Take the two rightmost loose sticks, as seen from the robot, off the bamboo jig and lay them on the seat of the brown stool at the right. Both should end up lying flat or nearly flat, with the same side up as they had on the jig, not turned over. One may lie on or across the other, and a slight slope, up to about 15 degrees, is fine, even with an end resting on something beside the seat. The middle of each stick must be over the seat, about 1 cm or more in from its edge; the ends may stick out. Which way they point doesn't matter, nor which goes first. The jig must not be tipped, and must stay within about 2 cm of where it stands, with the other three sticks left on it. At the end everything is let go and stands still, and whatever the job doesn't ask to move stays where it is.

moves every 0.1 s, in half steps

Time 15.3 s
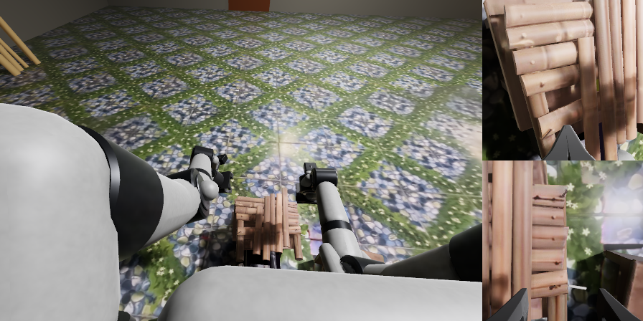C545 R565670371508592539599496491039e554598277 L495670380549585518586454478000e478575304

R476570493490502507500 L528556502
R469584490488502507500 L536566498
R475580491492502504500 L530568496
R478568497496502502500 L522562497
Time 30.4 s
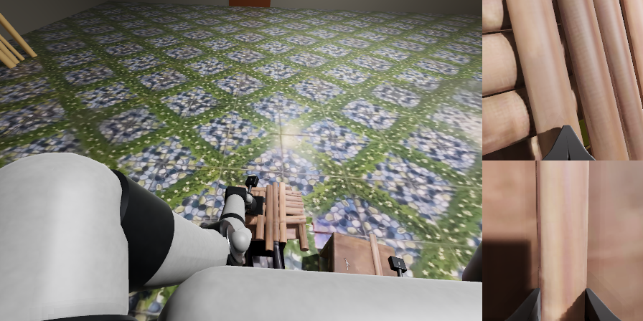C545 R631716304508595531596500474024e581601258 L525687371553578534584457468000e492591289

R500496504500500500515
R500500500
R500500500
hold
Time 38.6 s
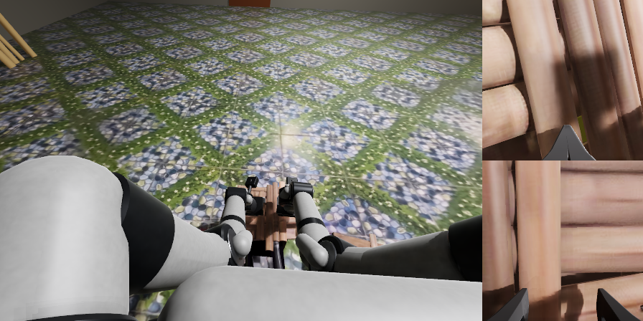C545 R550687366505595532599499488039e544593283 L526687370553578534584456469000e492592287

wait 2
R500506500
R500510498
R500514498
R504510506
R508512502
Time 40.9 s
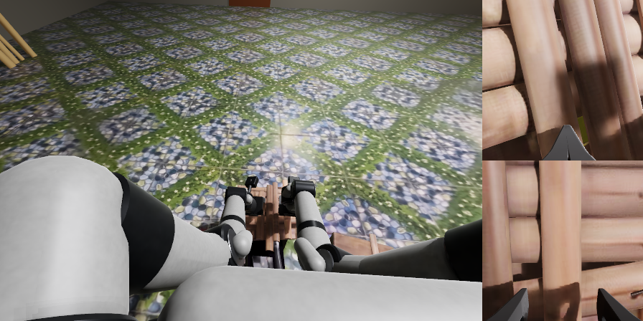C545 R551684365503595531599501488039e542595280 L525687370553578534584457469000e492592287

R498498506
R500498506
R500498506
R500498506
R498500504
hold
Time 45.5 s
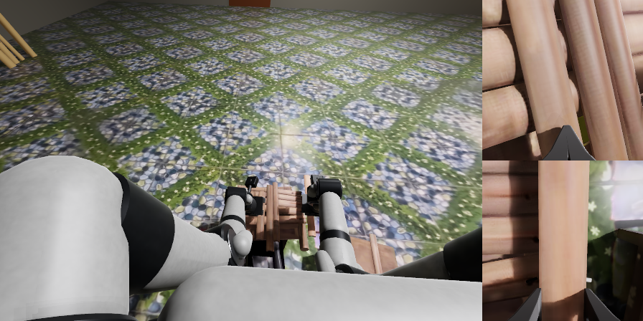C545 R572678361506594532599499485023e550601273 L525687370553578534584457469000e492592287

R541512476498504500490
R549512473498504502490
R566510468498506502490
R545512473496506500490
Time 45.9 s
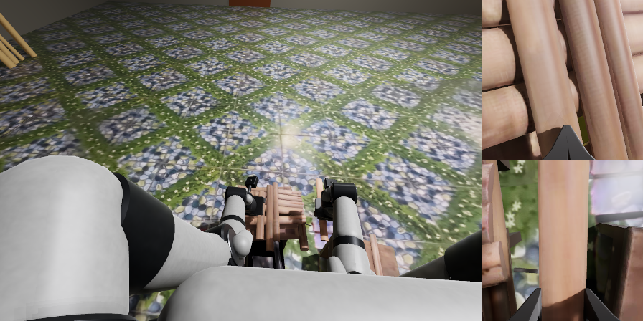C545 R583678357507594532598498482023e555602271 L525687370553578534584457469000e492592287

R536516472498504500490
R542518466498504502490
R560522457498506502490
R542518468
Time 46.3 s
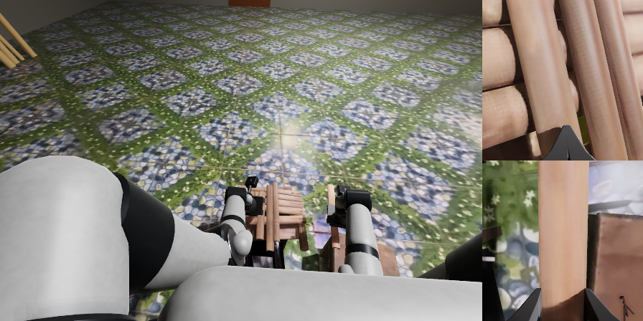C545 R593681351509595531598498478023e559603267 L525687370553578534584457469000e492592287

R528520468
R532522462
R549530449498502500490
R534526458
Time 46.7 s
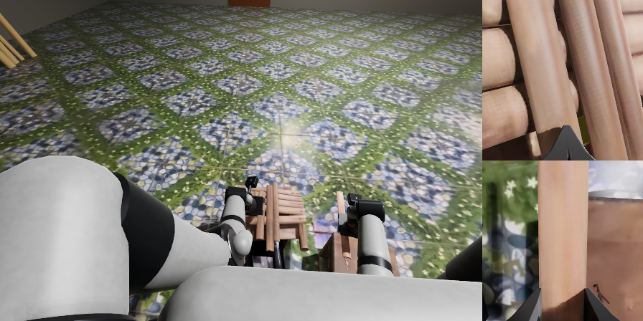C545 R601684344509595530597498477023e562605263 L525687370553578534584457469000e492592287

R522526463
R524530457
R537536440498502502490
R527528454
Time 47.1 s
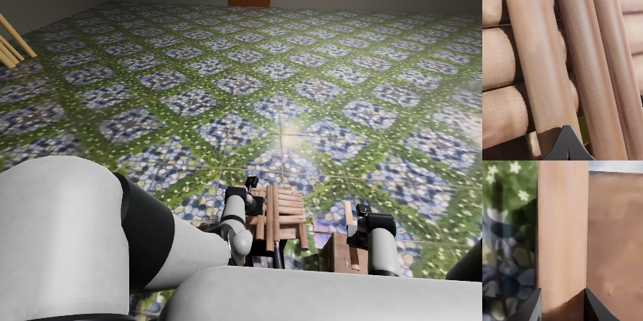C545 R607688336509595529597498476023e564606257 L525687370553578534584457469000e492592287

R520528461
R524530459
R537536442500502502490
R525532448
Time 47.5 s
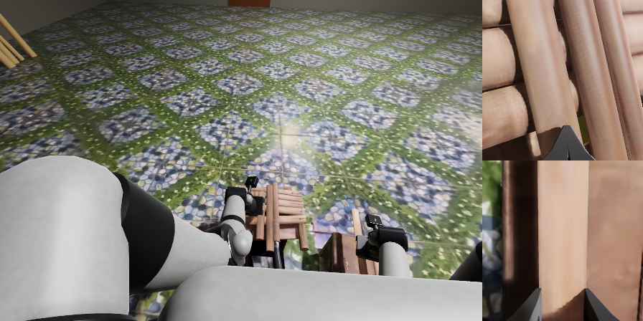C545 R612691330509595531597499475023e566607253 L525687370553578534584457469000e492592287

R516536457496502502490
R518542459
R531548448498502502490
R522530463
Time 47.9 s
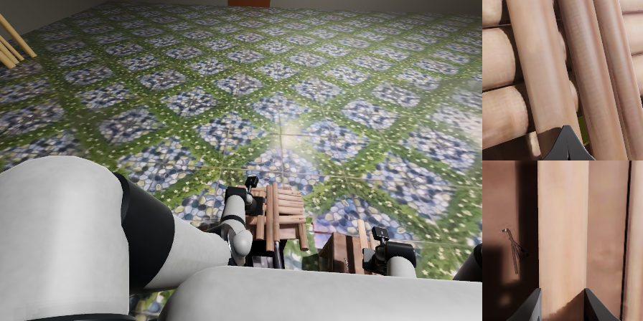C545 R618699320509595528597499474023e568607251 L525687370553578534584457469000e492592287

R508536471
R505544480
R507546476
R511536479
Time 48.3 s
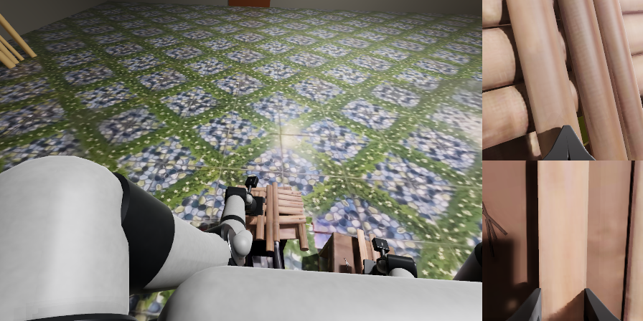C545 R619707315507596528597500474024e570606252 L525687370553578534584457469000e492592287

R510522493
R506518500
R504518500
R502518498
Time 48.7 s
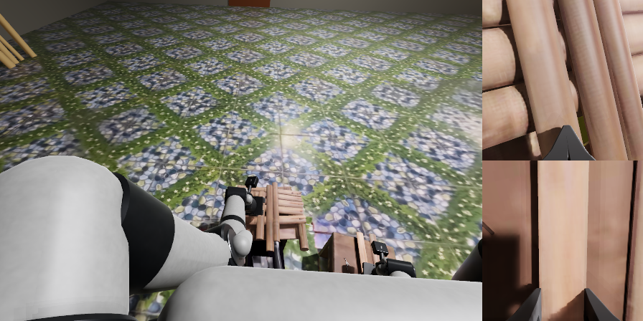C545 R619711314507596528597500475024e572605255 L525687370553578534584457469000e492592287

R502516496
R502516498
R502516498
R504514498
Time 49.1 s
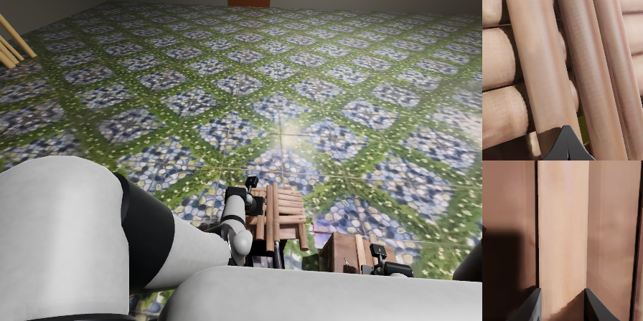C545 R619714314507596528597501475024e573604258 L525687370553578534584457469000e492592287

R504508500
R502504500
R500504496
R500504498
R500504496
R500504498
R500504498
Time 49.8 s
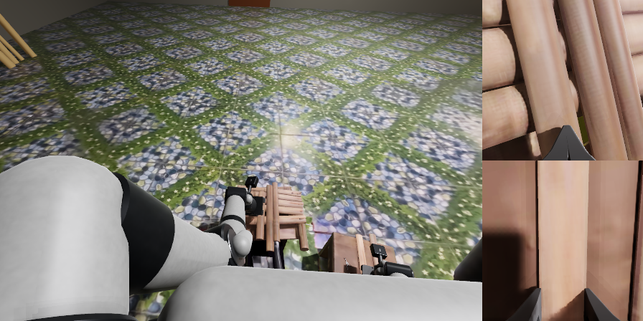C545 R620714314507596528597500474024e573603259 L525687370553578534584457469000e492592287

hold
hold
hold
R500502498500500500521 L500498500
R500502498500500500521 L498494500
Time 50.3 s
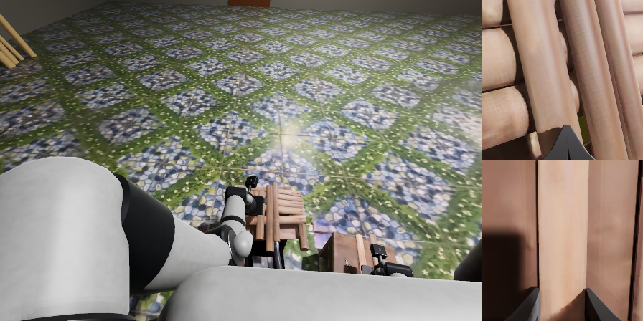C545 R620715314507596528597500474033e573603259 L525687370552578534585457469000e493593287

R500502500500500500518 L500494500
R500500502 L502494500
R500490500 L502494500
R500482500 L502492500
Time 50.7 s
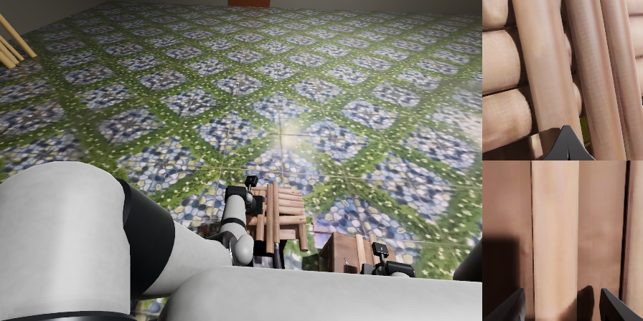C545 R622712315509595530597499474043e573604257 L525686370552578534585457469000e493594285

R494468502 L502492500
R490458505 L502492500
R493446512 L500492500
R491440519 L500492502
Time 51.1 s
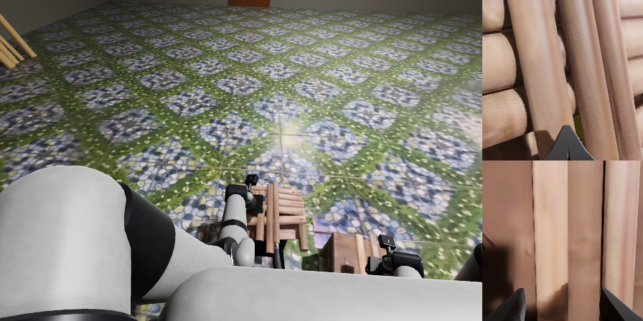C545 R622701318509595529596499473043e570606251 L525684370552578534585457469000e494595283

R493454512 L498494502
R495454510 L488480501
R498446508 L478464501
R501456510 L474462501
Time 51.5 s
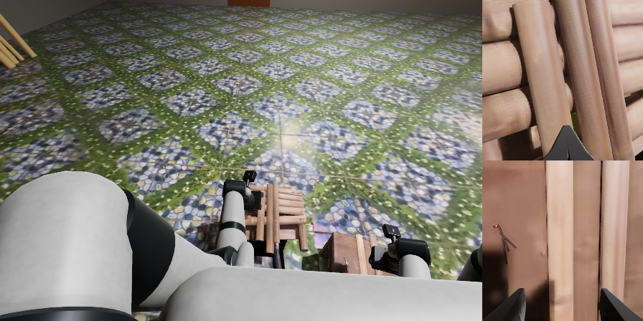C545 R622689321509595530596500473043e570607248 L522678371553578534585457469000e493597279

R500476506 L478472499
R494492500 L484480497
R496494498 L486482499
R496494500 L490484501
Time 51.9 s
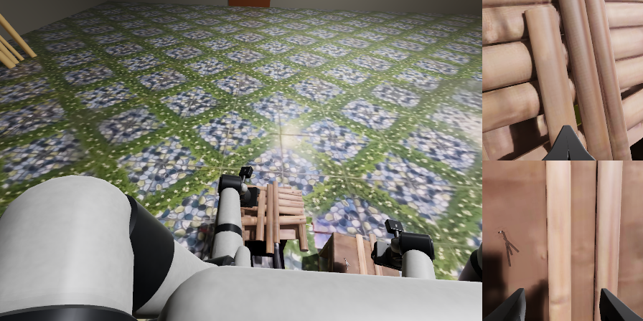C545 R623686322509595530596500473043e571607247 L519674370552578534585457469000e492599277

R496496498 L490488501
R496498498 L492488500
R496498498 L492488500
R496498498 L492488500
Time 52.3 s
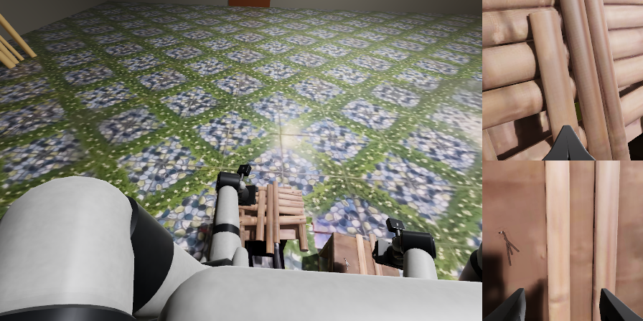C545 R623685322509595530596500473043e571607247 L518671371552578534585457469000e491600276

R494498500 L494490500
R494502498 L498496500
R496504498
R496504496 Le490504499
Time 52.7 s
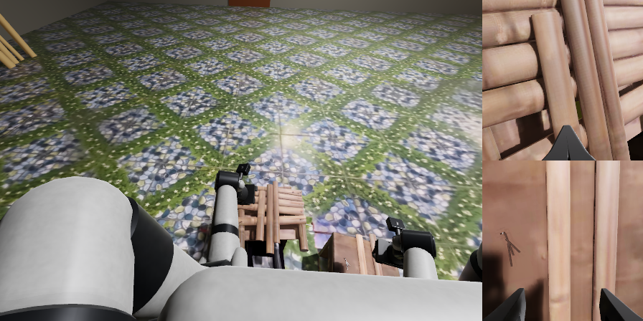C545 R623684322509595529596500473043e571607247 L517670370552578534585457469000e491600276

R496504496 Le490504499
R496504498
hold
hold
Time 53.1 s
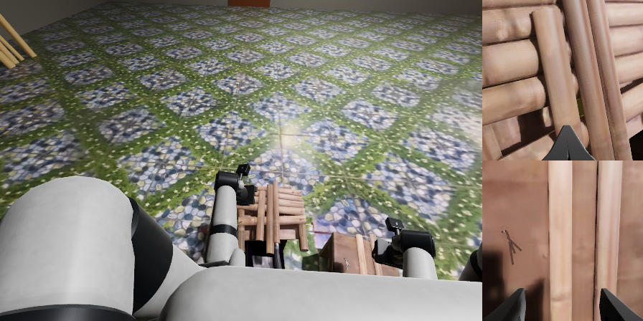C545 R622684322508595529596500474043e571607247 L517671370552578533585457469000e490600275

hold
hold
hold
hold
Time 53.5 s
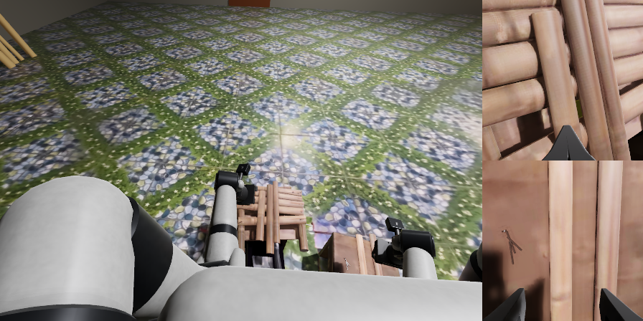C545 R622684322508595529596500474043e571607247 L517670370552578534585457469000e490600276

hold
hold
hold
hold
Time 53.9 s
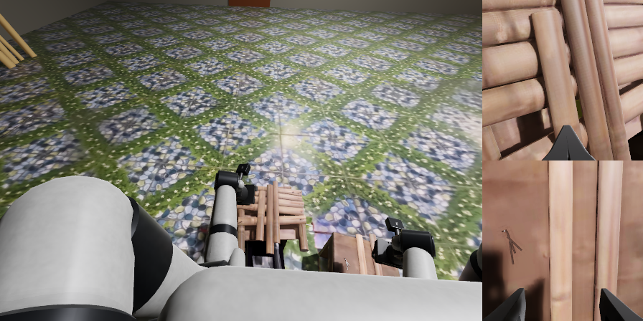C545 R622684322508595529596500474043e571607247 L517670370552578534585457469000e490600275

hold
hold
hold
hold
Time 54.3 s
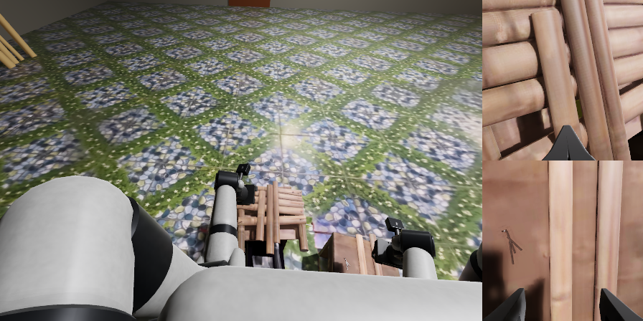C545 R622684322508595529596500474043e571607247 L517670370552578534585457469000e490600275

hold
hold
hold
hold
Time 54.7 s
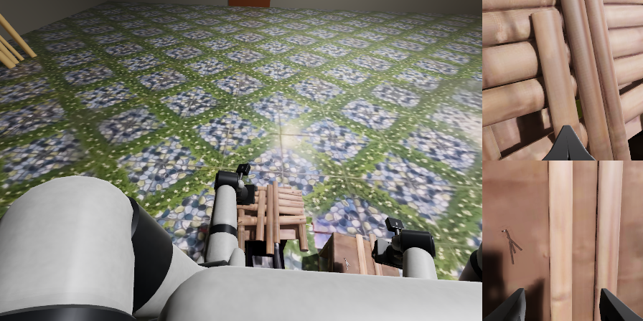C545 R622684322508595529596500474043e571607247 L517670370552578534585457469000e490600275

done
